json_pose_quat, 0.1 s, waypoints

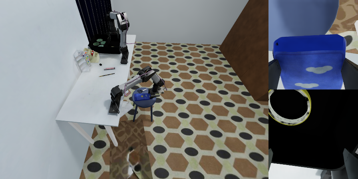R 142 -490 158, 3 -15 -99, -97 -26 1, 87. L -319 31 -242, 6 0 -100, -23 97 -1, 71. Camera -197 831 846, 5 -63 -78, -100 -7 0
{"right": {"position": [0.142, -0.490, 0.158], "rotation": [0.051, 0.791, -0.606, 0.060], "gripper": 0.087}, "left": {"position": [-0.319, 0.031, -0.242], "rotation": [0.028, -0.117, 0.993, -0.004], "gripper": 0.071}}

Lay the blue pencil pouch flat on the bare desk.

{"right": {"rotation": [0.050, 0.792, -0.606, 0.058]}, "left": {"position": [-0.323, 0.029, -0.172], "rotation": [0.053, -0.152, 0.986, -0.045], "gripper": 0.030}}
